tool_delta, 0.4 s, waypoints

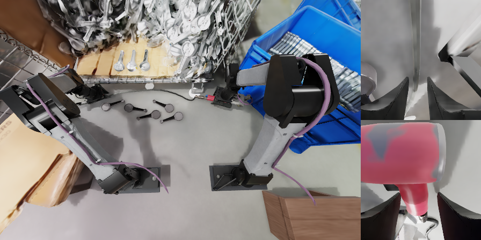R 195 621 342, 0 99 14, -30 13 -95, 53. L -474 624 379, -9 95 29, -39 -30 87, 26. Camera 641, -2 95 32, 100 2 0

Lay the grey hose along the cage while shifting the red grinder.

R499492465506498497501 L501507477498500500501
